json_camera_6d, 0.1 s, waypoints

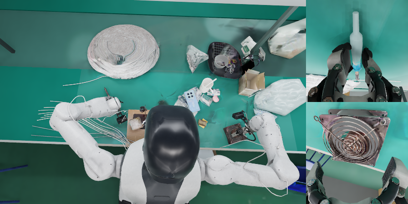R 587 213 1262, -13 42 90, 95 -22 24, 119. L -280 48 1364, -12 12 99, -88 45 -16, 18. Camera 1330, 1 -31 -95
{"right": {"position": [0.587, 0.213, 1.262], "rotation": [-0.298, -0.879, 0.372, 0.945, -0.216, 0.245], "gripper": 0.119}, "left": {"position": [-0.280, 0.048, 1.364], "rotation": [0.460, 0.886, -0.055, -0.880, 0.447, -0.159], "gripper": 0.018}}

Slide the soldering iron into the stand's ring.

{"right": {"position": [0.587, 0.213, 1.262], "rotation": [-0.298, -0.879, 0.372, 0.945, -0.217, 0.245], "gripper": 0.120}, "left": {"position": [-0.279, 0.042, 1.344], "rotation": [0.457, 0.888, -0.056, -0.882, 0.444, -0.159], "gripper": 0.000}}
